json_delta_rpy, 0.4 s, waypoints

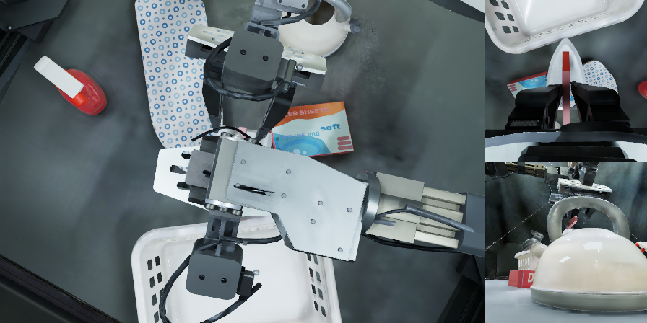R 81 -17 202, 79 19 -58, -25 97 -3, 43. L 134 8 202, 0 0 -100, 35 -94 0, 10. Camera 149 23 759, -6 -3 -100, -48 88 0

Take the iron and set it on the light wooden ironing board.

{"right": {"position": {"x": 9.6, "y": 7.2, "z": -0.7}, "rotation": {"roll": 0.9, "pitch": -0.3, "yaw": 0.8}, "grip": 0.68}, "left": {"position": {"x": 0.0, "y": 0.0, "z": -0.2}, "rotation": {"roll": 0.1, "pitch": 0.0, "yaw": 0.0}, "grip": 0.00}}
